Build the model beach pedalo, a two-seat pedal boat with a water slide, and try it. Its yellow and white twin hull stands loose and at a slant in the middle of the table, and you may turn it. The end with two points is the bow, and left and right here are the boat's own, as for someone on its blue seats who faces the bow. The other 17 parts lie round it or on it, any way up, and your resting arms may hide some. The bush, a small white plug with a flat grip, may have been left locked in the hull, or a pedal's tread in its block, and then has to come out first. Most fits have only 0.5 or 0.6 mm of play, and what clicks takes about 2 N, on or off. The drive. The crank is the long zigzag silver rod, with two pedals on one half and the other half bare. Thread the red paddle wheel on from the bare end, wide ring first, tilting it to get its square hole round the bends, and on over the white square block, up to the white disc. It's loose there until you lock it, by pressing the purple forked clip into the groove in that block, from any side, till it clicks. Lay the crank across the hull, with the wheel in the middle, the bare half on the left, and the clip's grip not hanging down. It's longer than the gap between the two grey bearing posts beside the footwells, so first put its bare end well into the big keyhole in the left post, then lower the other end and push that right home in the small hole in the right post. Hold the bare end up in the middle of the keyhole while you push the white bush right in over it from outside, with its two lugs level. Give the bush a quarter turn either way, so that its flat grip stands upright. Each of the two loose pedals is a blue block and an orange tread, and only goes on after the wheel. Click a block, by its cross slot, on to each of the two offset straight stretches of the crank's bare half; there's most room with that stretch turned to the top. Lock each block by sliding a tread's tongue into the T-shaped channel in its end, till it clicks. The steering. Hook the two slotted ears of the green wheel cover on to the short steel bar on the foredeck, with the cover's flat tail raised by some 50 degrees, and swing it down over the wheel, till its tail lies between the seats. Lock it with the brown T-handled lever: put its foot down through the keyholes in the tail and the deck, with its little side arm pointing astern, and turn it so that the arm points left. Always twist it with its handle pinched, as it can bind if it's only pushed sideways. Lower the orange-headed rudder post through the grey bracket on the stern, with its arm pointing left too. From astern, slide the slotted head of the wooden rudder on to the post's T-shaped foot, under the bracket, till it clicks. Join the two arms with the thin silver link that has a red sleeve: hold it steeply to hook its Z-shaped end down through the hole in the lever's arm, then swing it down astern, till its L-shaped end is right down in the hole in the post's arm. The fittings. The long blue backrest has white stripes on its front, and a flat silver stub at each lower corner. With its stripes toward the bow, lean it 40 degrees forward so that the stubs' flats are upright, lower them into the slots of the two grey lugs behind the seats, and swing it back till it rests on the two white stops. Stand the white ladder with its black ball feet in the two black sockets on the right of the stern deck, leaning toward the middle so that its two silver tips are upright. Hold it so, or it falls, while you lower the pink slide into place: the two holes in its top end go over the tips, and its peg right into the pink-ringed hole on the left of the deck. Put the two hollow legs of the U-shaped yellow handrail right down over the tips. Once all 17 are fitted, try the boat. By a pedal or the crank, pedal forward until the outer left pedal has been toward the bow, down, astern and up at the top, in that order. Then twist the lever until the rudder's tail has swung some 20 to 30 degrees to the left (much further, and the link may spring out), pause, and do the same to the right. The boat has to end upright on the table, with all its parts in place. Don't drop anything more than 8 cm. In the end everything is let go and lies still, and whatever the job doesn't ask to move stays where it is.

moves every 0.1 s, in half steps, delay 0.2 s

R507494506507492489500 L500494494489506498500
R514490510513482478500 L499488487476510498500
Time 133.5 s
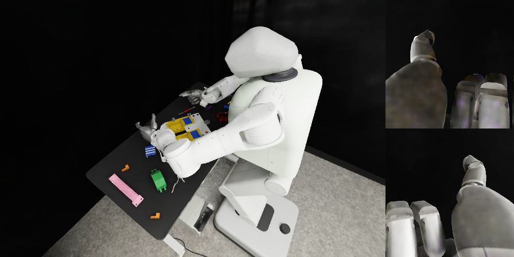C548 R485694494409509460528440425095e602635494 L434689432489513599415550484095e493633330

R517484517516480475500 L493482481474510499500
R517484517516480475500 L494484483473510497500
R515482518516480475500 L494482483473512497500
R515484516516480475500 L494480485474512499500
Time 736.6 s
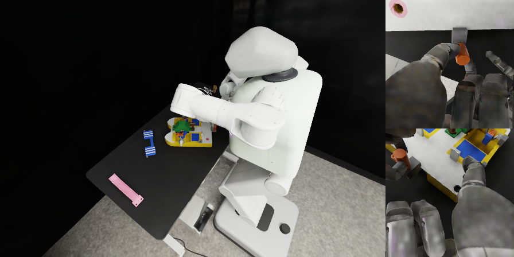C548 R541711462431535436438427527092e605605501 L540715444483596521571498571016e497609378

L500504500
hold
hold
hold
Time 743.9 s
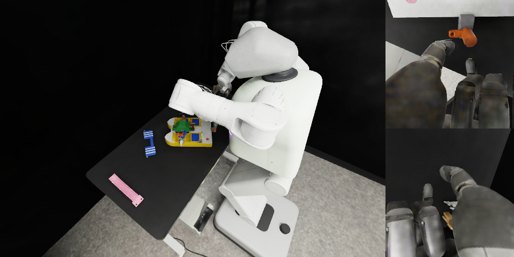C548 R549711521452586484425450456025e582586491 L543710441482596521571498571032e496604377

R505502526511496496500e482504492
R503502518507498497500e484504491
R502500516507498497500
R505500524512498498500
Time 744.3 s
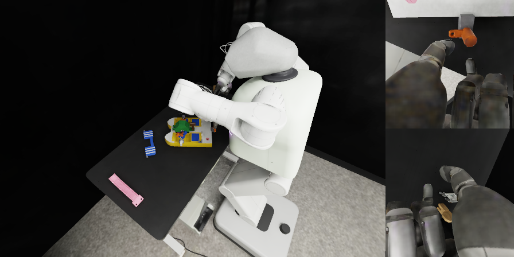C548 R549711526454588490425455451025e580587490 L543710441482596521571498571032e496604377

R504500528512498498500
R504500528511498496500
R504500528511498496500
R504502526512498498500
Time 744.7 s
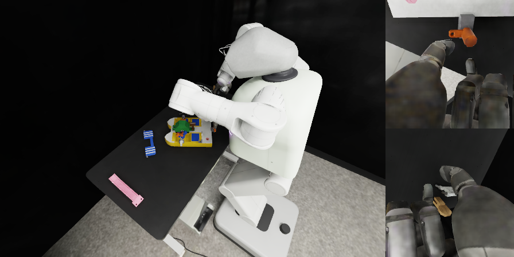C548 R550711532456590497425461446025e578588489 L543710441482596521571498571032e496604377

R505502518508498499500
R505500518507498497500
R505500526511498496500
R504500528512498498500
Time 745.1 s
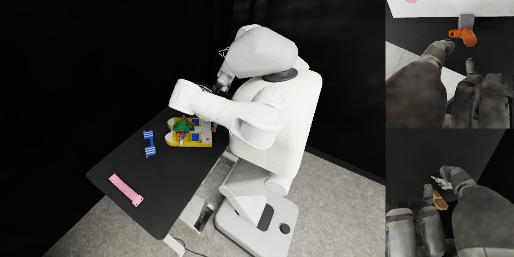C548 R551711537457590503425466443025e577590489 L543710441482596521571498571032e496604377

R504500526512498498500
R504500528512496498500
R506502528511496496500
R505502518509498496500e486510492
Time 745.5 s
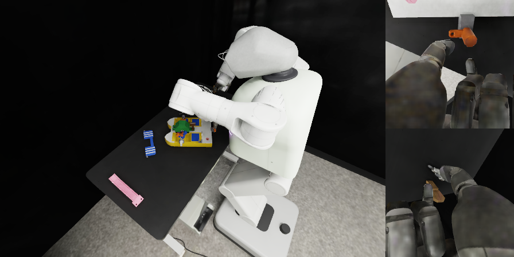C548 R551711543458590510426473439025e576592489 L543710441482596521571498571032e496604377

R502500516509498496500e486510492
R502500523510498498500
R506500528512498498500
R506502528511498496500
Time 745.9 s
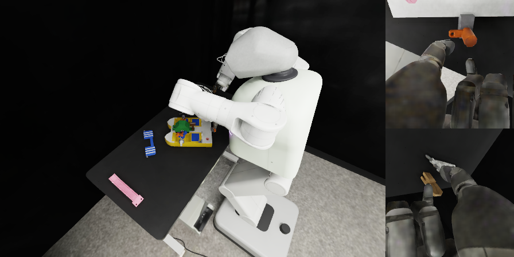C548 R552711547460590516426479436025e575595488 L543710441482596521571498571032e496604377

R505502526509498496500
R504500522510498498500
R503500520510498498500e483514489
R505502518507498497500e481516488
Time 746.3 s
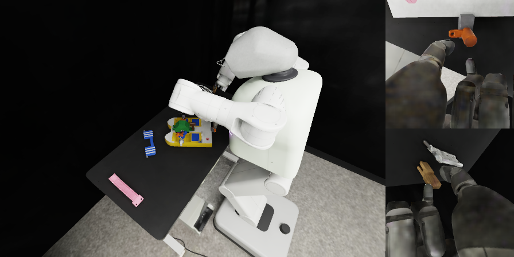C548 R553711552462590522427485434025e574597489 L543710441482596521571498571032e496604377

R499502515507498497500
R503500514506500498500
R502500512506498498500
R502500512
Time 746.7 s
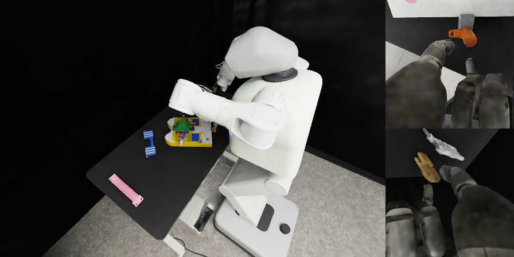C548 R554711556463589527427490432025e572600487 L543710441482596521571498571032e496604377

R502502512504500499500
R504502509506500498500e486512490
R503502507e485512489
R498500507504498499500
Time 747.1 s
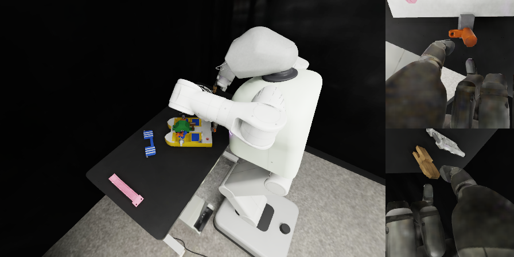C548 R554711559463588530427493432025e572602487 L543710441482596521571498571032e496604377

R503500507
R502500506502500499500
R502500506504500499500
R503500507
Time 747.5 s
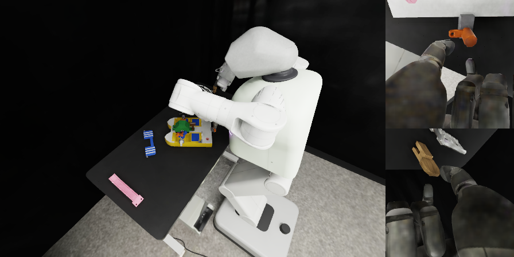C548 R554711560464588532428495431025e570604486 L543710441482596521571498571032e496604377

R503502507502498499500e488510492
R502502506502498499500e488510490
R498502505504498499500
R500500506
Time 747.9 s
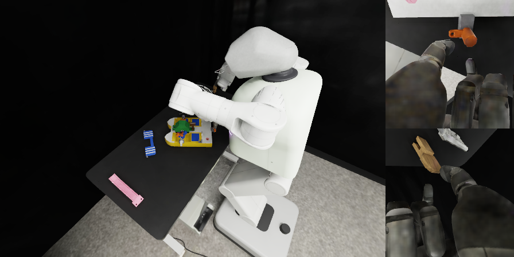C548 R554711562464587533428497430025e569605485 L543710441482596521571498571032e496604377

R502500506503500501500
R502500506504500500500
R502500506e491508493
R501500502e490506491
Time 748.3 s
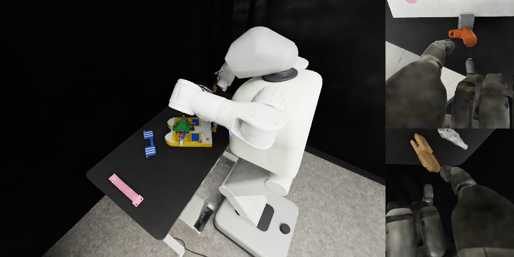C548 R554711563464586535429498430025e568606485 L543710441482596521571498571032e496604377

hold
hold
hold
R499510503499500498488
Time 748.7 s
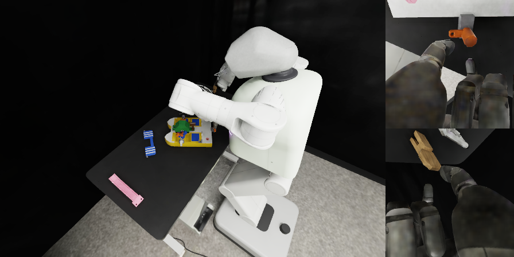C548 R554711564464586536429499430025e567608484 L543710441482596521571498571032e496604377

R498516505499498498488
R497516503
R498514505
R497514503
R497514503500498500500
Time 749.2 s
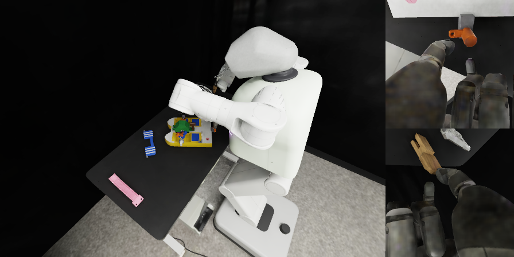C548 R554714565464586535429500429013e568611484 L543710441482596521571498571032e496604377

R497512503
R499510503
R499510503499498498500
R499508503e495512493
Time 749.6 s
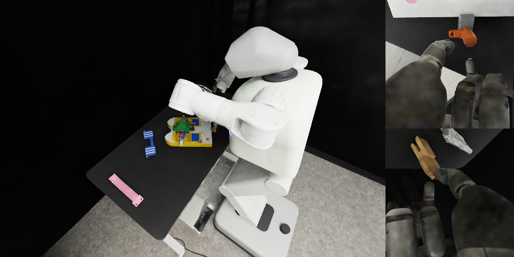C548 R553716566464586535430500429013e568614484 L543710441482596521571498571032e496604377

R499506503
R496506500
R498506501
R499508503
